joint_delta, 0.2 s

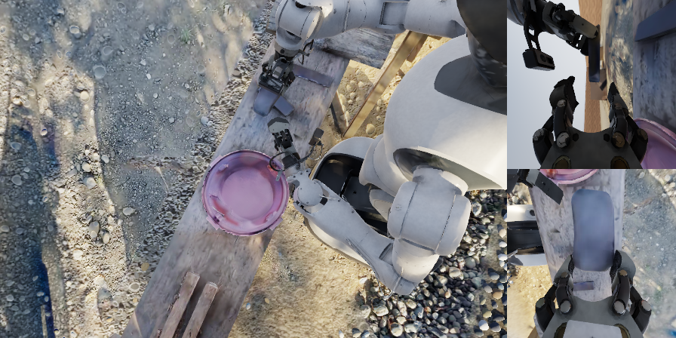R joints -35 -67 42 -88 -28 -40 86, 434 -25 158, 1 46 -89, 100 -4 -1, 70. L joints 106 -74 -77 -108 171 12 24, 375 86 163, 76 -65 0, 0 1 -100, 56. Camera 288 415 1106, 9 -18 -98, -90 -44 0

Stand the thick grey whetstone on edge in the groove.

R536516468520526482485458 L450519576523498494429499
